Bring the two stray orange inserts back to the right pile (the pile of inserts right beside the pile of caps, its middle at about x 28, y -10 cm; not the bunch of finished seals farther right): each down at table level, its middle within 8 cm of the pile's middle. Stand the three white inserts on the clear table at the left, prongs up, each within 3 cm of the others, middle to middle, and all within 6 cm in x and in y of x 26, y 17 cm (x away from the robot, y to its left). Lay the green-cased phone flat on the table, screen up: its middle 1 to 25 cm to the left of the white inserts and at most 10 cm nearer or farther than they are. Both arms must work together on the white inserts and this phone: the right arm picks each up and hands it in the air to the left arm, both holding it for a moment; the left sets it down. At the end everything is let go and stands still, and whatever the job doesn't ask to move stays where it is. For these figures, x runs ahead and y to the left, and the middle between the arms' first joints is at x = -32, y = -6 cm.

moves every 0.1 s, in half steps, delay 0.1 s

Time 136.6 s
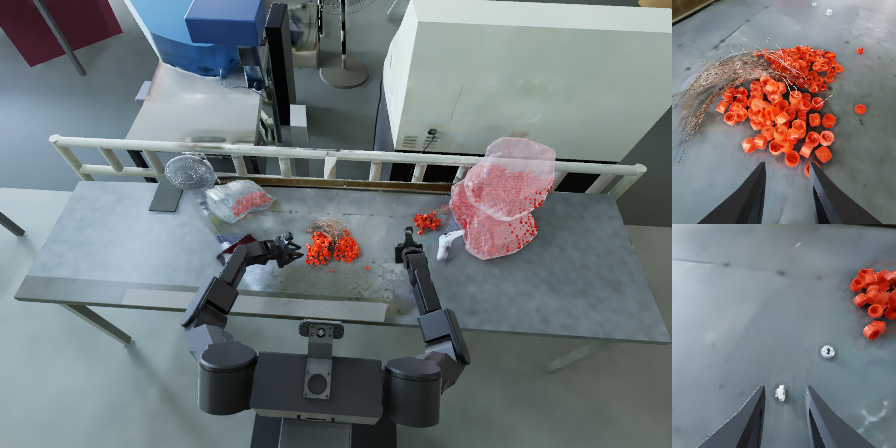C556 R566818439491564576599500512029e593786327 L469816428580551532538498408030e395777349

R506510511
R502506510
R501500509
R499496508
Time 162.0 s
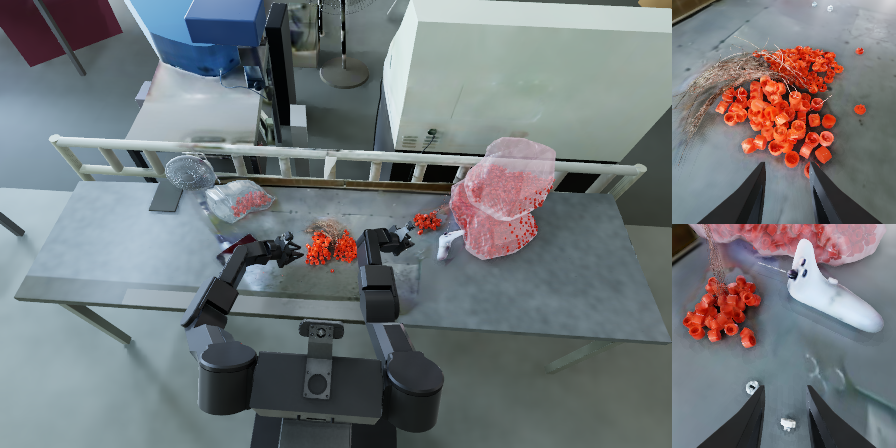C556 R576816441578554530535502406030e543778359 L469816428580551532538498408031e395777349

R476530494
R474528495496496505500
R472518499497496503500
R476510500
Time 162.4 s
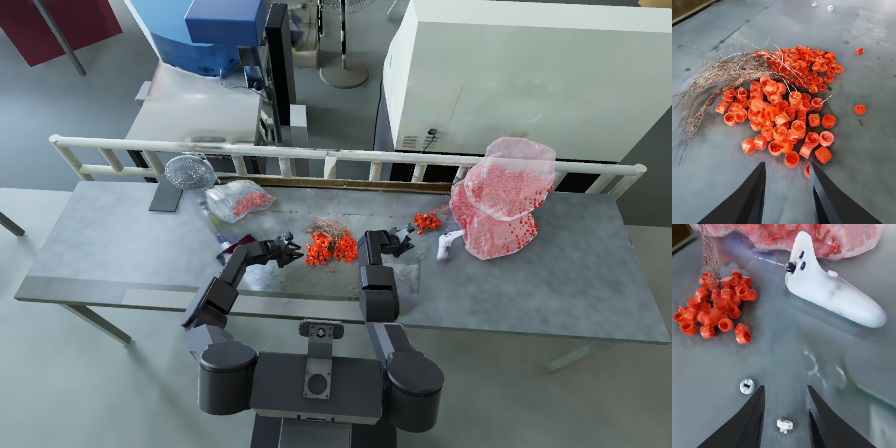C556 R576819441579554530534501406030e543778359 L469816428580551532538498408031e395777349

R475512498
R474508500
R475506502
R481502503
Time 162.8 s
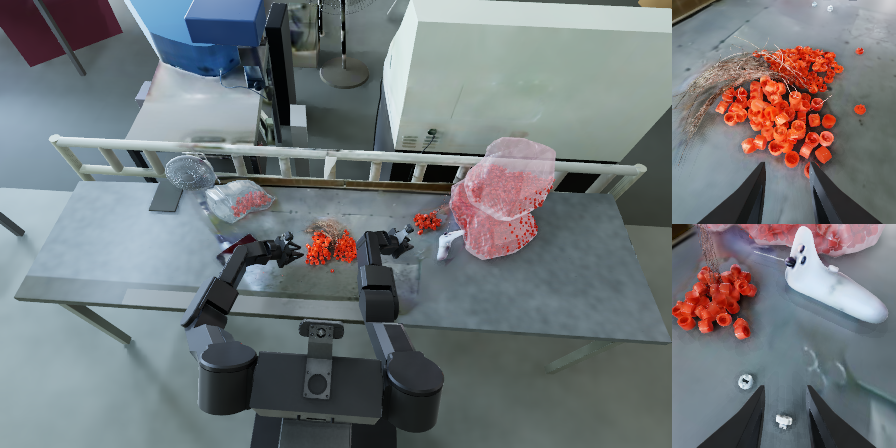C556 R575820441578555530535501406030e542779359 L469816428580551532538498408031e395777349

R492504499
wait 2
R499504497
R498508495
R494514493
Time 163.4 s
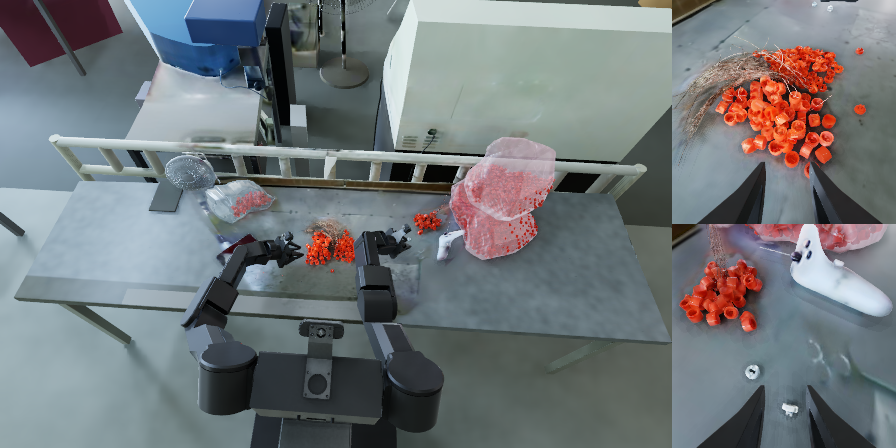C556 R573821441578555530536501407030e541779359 L469816428580551532538498408031e395777349

R492520492
R493514495
R493516495
R495520496
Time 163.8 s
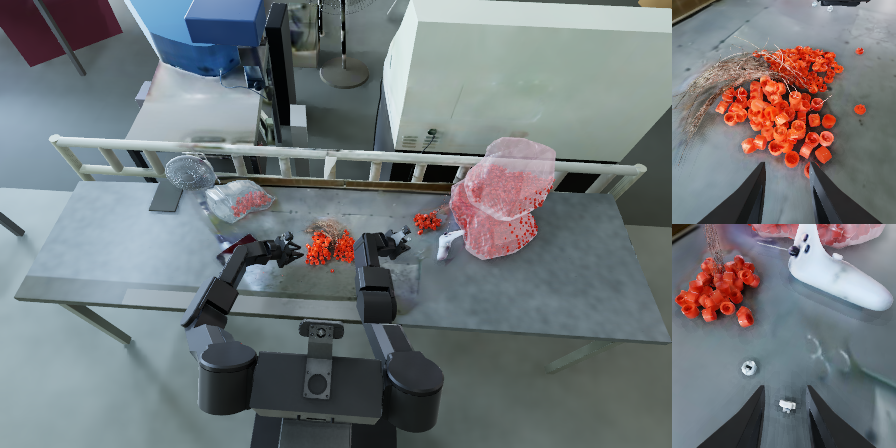C556 R573822440578554531536501407030e541779358 L469816428580551532538498408031e395777349

R493522495
R493518495
R494512499
R496510500
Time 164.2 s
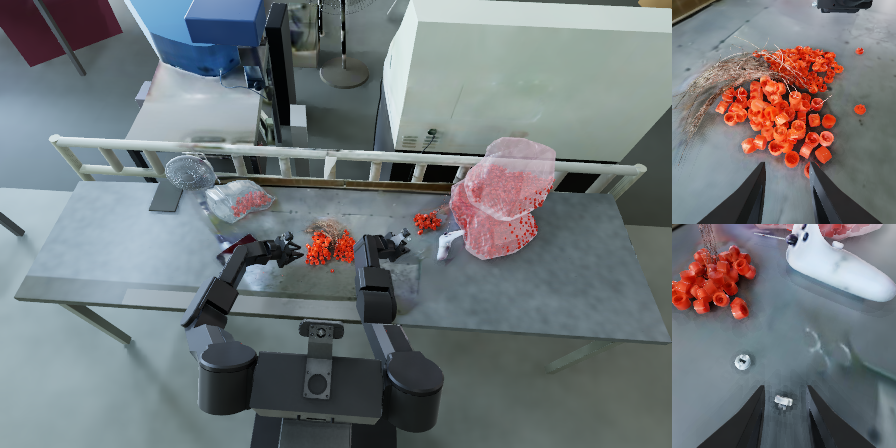C556 R573825439578555530536501407030e540780358 L469816428580551532538498408031e395777349

R496510500e508492506
R495506502e508492506
hold
R508498501
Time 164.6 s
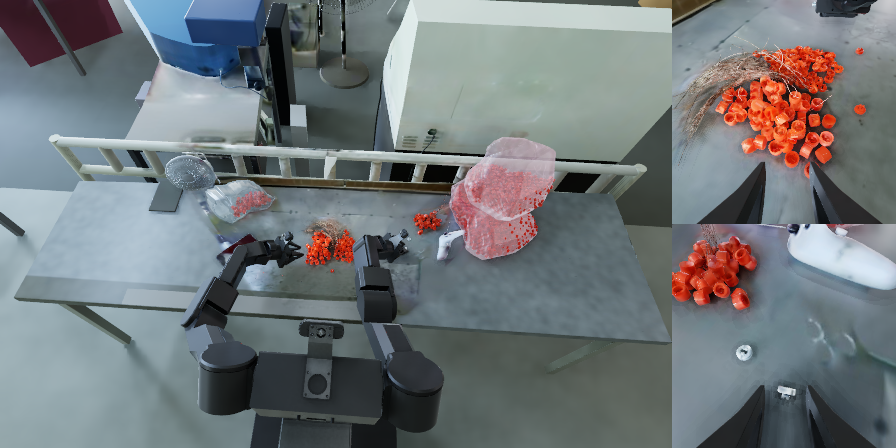C556 R571827439577556530535502407030e541779359 L469816428580551532538498408031e395777349

R507500499
R507500499
R504500500
hold
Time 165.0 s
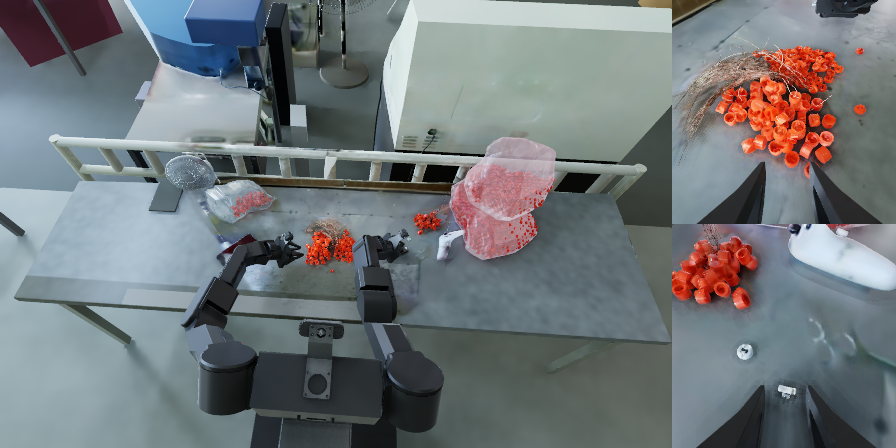C556 R571827440577555531536501407030e541779359 L469816428580551532538498408031e395777349

hold
R504500500
R506500501
R510498502
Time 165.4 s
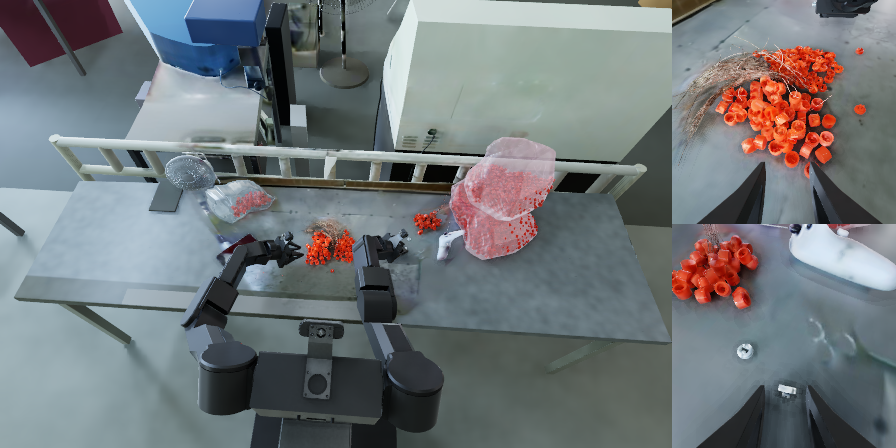C556 R571827440577556530536501407030e541779359 L469816428580551532538498408031e395777349

R513498501
R513500501
R513500501
R513500501
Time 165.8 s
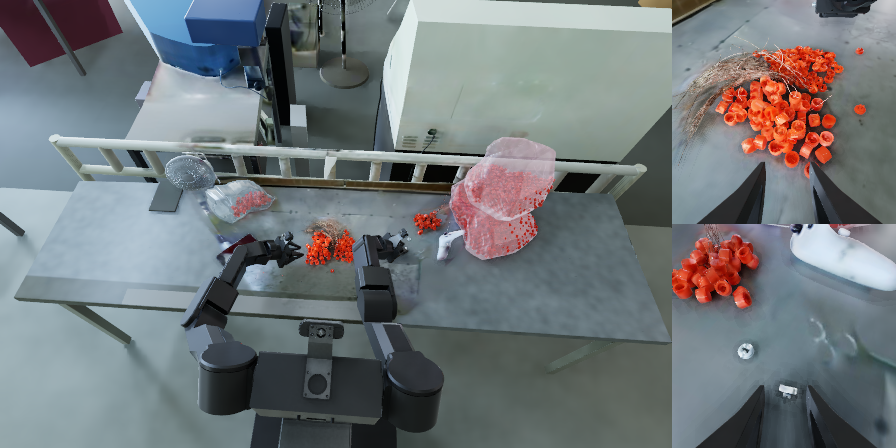C556 R571827440577556530536501407030e541778359 L469816428580551532538498408031e395777349

R513500499
R512500498
R512500498
R513498499
R512498498
